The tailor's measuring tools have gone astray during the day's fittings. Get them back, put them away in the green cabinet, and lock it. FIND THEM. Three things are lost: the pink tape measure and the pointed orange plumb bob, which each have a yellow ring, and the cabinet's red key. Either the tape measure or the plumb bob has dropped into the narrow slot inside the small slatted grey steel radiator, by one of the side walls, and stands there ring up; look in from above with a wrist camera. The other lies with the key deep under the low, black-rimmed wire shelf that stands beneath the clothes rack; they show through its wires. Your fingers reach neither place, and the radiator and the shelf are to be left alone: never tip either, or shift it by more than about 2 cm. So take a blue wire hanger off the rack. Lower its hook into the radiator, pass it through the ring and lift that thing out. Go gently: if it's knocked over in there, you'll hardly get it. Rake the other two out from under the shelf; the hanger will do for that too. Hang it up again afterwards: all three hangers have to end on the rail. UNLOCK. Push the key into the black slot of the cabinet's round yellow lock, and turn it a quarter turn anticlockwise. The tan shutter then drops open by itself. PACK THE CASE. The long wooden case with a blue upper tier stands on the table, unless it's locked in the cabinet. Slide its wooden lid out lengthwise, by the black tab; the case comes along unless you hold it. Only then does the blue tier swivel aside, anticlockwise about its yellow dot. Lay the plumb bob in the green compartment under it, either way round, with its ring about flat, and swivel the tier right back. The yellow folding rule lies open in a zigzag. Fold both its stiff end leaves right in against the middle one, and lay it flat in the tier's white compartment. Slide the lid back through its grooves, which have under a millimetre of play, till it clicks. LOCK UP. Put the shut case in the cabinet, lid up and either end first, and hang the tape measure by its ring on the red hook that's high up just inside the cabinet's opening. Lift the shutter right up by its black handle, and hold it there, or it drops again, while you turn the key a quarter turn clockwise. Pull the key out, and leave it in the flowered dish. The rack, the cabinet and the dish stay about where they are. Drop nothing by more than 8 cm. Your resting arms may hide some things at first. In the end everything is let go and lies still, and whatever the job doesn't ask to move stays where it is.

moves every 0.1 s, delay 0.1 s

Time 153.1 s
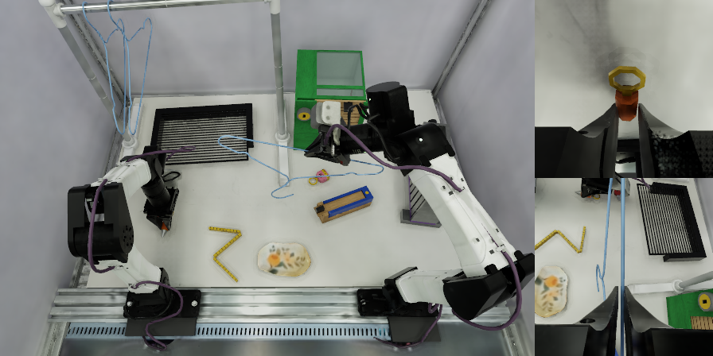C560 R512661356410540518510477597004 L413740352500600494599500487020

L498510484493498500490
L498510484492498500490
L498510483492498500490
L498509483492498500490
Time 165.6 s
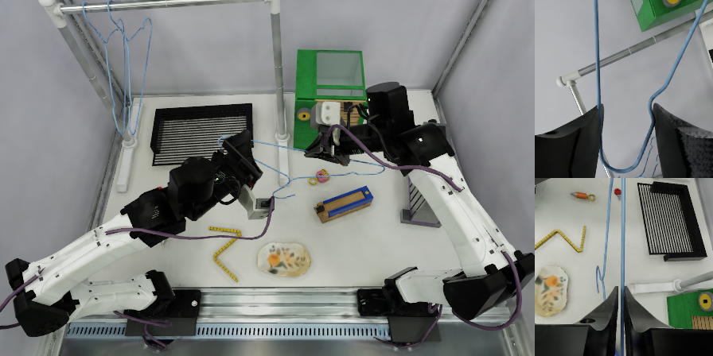C560 R512661356410541518509477597004 L485651359562527574463593497051

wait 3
R500499500501500501520
R500499500501500501520
R500499500501500501518
hold
hold
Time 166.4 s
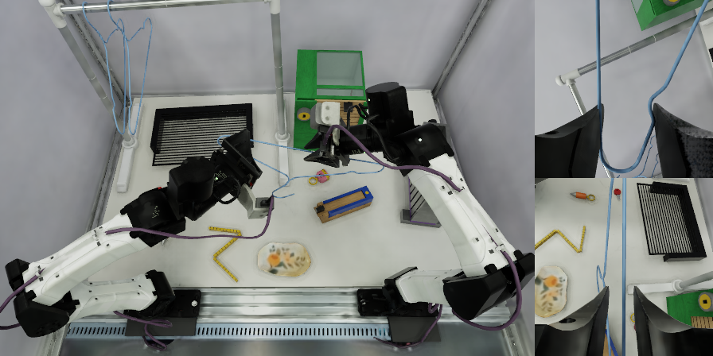C560 R512662357410540519510477597023 L484651360561527574463593497051

hold
R500498499
R500498499500500500523
R500499499499500500523
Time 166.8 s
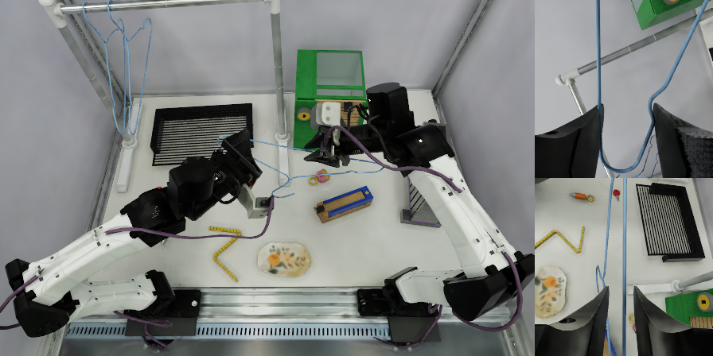C560 R512661356410540519510476597023 L484651360561527574463593497051

R500500500499500500516
hold
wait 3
R511490498
R522479497
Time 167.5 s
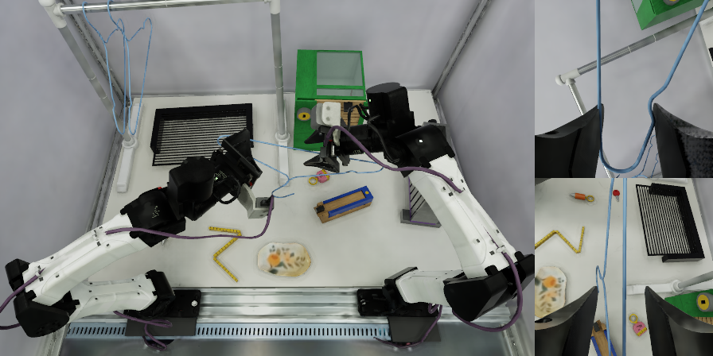C560 R512661356410540519510476597046 L484651360561527574463593497051

R521479496
R522475495500499500500 L501500499
R521479492498498499500 L502500499499501499490
R519481494 L502500499
